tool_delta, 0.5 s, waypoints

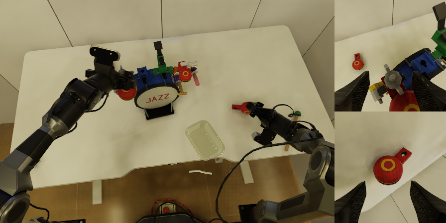R 320 806 389, -24 65 72, -83 -52 20, 66. L -145 625 429, 22 65 72, 96 -1 -28, 61. Camera 868, 0 90 43, 100 1 0

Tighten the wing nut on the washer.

R500500500500500500501 L500504506536504470501
